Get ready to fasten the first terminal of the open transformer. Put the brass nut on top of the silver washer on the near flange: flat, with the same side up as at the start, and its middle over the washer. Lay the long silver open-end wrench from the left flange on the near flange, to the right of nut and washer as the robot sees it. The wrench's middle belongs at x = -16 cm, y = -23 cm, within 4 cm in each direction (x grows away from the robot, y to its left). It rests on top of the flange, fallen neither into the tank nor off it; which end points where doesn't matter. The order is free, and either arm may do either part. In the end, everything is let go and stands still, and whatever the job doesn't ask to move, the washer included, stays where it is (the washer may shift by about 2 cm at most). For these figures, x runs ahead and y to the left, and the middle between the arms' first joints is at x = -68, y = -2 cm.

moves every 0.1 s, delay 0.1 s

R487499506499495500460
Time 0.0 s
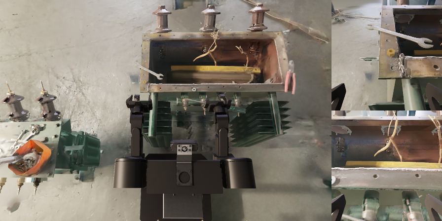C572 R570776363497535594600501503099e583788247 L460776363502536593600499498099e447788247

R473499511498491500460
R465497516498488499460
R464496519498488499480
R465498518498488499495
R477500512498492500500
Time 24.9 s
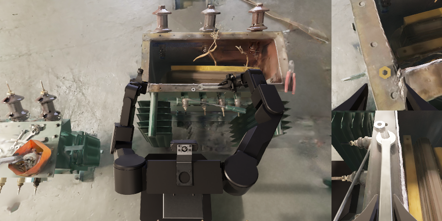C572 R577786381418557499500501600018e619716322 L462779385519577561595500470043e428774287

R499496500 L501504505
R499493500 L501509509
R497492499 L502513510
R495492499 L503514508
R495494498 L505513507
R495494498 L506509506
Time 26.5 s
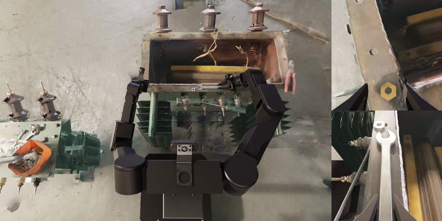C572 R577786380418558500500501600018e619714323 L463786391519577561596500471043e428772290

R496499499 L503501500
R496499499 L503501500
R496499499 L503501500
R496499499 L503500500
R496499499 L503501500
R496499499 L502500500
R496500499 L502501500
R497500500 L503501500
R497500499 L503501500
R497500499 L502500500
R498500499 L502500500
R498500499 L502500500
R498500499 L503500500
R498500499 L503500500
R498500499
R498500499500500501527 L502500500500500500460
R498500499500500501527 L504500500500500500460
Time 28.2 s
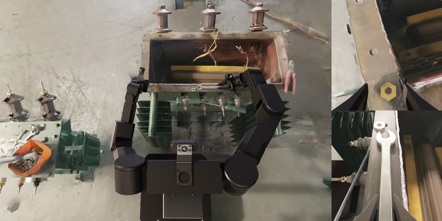C572 R576786381418558499500501600019e619714323 L463786391519577561596500471036e428772290

R498499499500500501522 L504500500500501499472
R498499500500500501505 L504500500500501499483
R498498500 L503500500500500500483
R498499500 L502500500500500500483
R498499499 L504500500
R498499499 L503500500
R500490499 L505489500
R502482499 L506479500500502499490
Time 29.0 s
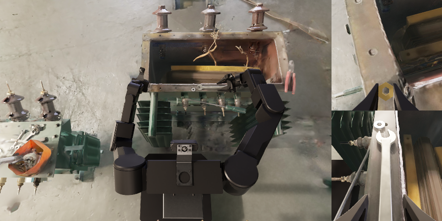C572 R576786381419558499500501600043e619714323 L463786391518577561596500471017e428772291

R510473497 L520476498502507499490
R519466497 L533476496503511499490
R522468497502501502500 L536482494502511499490
R518476496 L539488494502511499490
R515482494 L542492493502511498490e505497509
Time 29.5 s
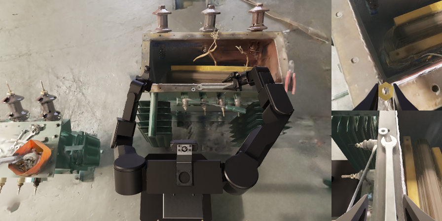C572 R583777379419558499500501600043e624709320 L472780389525578557591501459017e430771294

R515484494e509483493 L541494492501511498490e505497509
R511488496e506485496 L539494492502512500490
R506493498 L540493493502511499490
R500496499 L543494492501511498490
R500497499 L543495492501511498490
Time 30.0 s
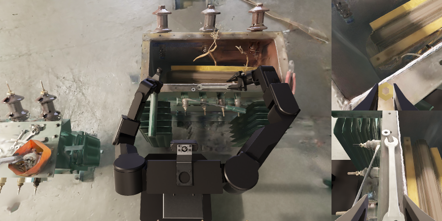C572 R587772377418558499500501600043e627704318 L490779386535578552582501443017e433770298

R500497499 L541496492501511499490e510495513
R500496500 L539496492500511499490e509493514
R499496500 L538497493500511500490
R500496500e500492501 L539499493500511499490
R500496499e500491501 L540500492500511499490
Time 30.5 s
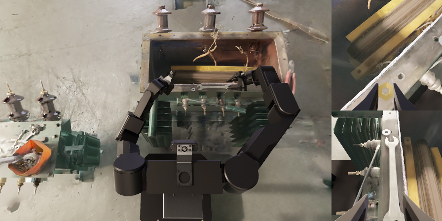C572 R587773377418557499500501600043e626704318 L508778382545577545570501429017e438768304

R501496499 L539499492499510499490
R498495500 L539498493499510499490
R499496500 L539498493500510499490e516492515
R499496500 L536502494500509499490e514492514
R499496500 L527506496500508500490
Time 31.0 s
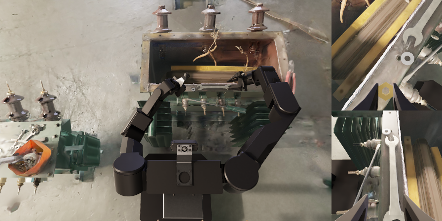C572 R588773377418558499500502600043e626702319 L526778378553577536556501417017e446766309

R499496500 L523506497499506499490
R499495500 L520505496499504499490
R499495500e500492501 L518502497499504500490
R499495500e499492501 L516501497500504500490
R500496499 L512502500
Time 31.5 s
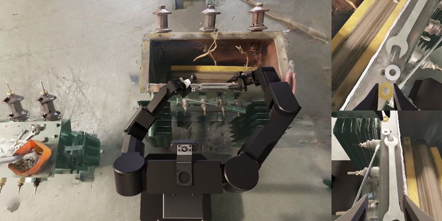C572 R588773377418558500500501600043e626702319 L535781377555577531549500413017e450764313

R497496500 L508504500
R497496500 L507507500
R497496500 L508506500
R497496500 L508506499
R497496500 L507503498
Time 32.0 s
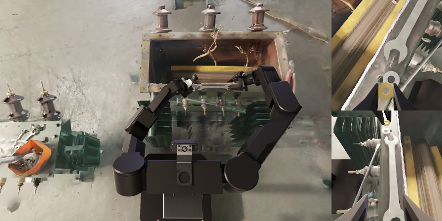C572 R588773377419558499500501600043e625701319 L537783378556577531548500412017e451764313

R497496500 L505501498
R497496500 L505500498
R497496500 L505500498
R498496500 L505500498
R498496500 L504499498
R498496500 L502500498
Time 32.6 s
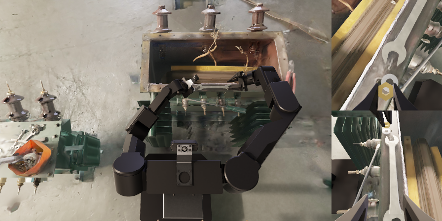C572 R588773377419558499500501600043e625701319 L538784378556577531548500412017e452764313

R498496500
R498496500
R499497501
R500497501
R501498501
R501497501
R501498501
R500498501 L503501500
R501498501 L505503500
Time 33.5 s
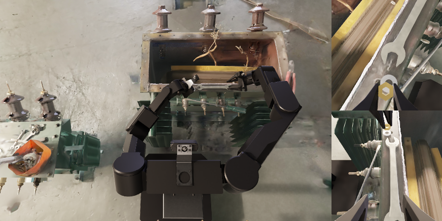C572 R587772377418557499500501600043e625701319 L538784378557577531547500412017e452764313

R500498501 L506505500
R501498501 L505507500
R500497501 L501506501
R501498501 L500503500
R501498501 L499502500
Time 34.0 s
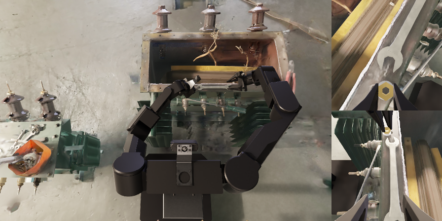C572 R587772377418557499500501600043e625701319 L540785377557576531547500412017e454764314

R501498501 L499502500
R501498501
R501498501
R501498501
R501498501
R501498501
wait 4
L500500500499500500527
L500500500499500500527
L500500500500500500523
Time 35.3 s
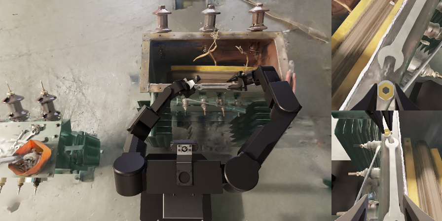C572 R587772377418557499500501600043e625700319 L540785378556577530547500412029e454764314

L500500500500500500505
hold
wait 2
L498493499
L495485497
L487474493
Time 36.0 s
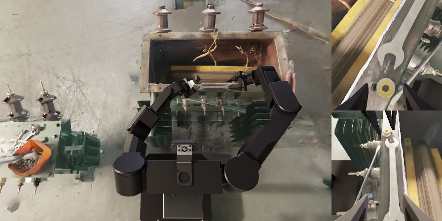C572 R587772377418557499500501600043e625700319 L540786377555578529547499412043e453764314

L479466491502500498500
L472468493503499498500
L470477494503498499500
L482489495
L492496497e488499498
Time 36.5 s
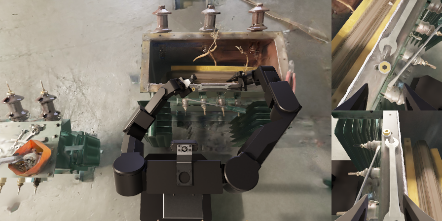C572 R587772377418557499500501600043e625700319 L533774373556577530547500412043e448764312

L494499499e491498500
L492500500
L494498500
L495498500
L495497500
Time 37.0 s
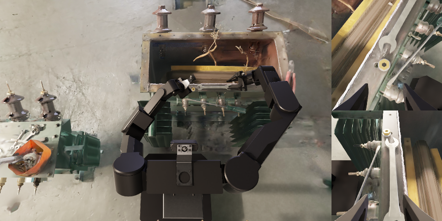C572 R587772377418557499500501600043e625700319 L532774372557577530547499412043e446764312

L495497500
L495498500
L495498500
L495498501
L495498501
L494498500
L495498500
L495498500
L495498500
L495498500
L495498501
L495499501
L497500500
L498499500
hold
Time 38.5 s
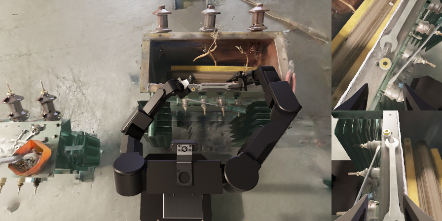C572 R587772377418557499500501600043e625700319 L531773372557577530547500412043e446764312

hold
hold
hold
hold
hold
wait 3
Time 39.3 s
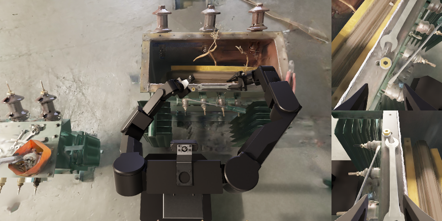C572 R587772377418557499500501600043e625700319 L531773372557577530547500412043e445764312

hold
hold
hold
hold
hold
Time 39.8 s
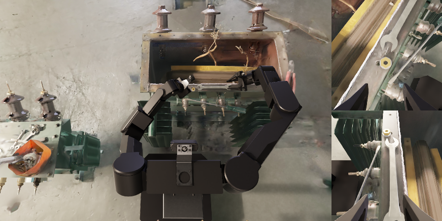C572 R587772377418557499500501600043e625700319 L531773372557577530547500412043e445764312

hold
hold
hold
hold
hold
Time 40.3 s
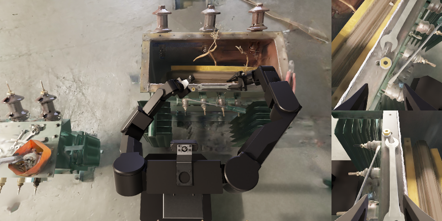C572 R587772377418557499500501600043e625700319 L531773372557577530547500412043e445764312

done
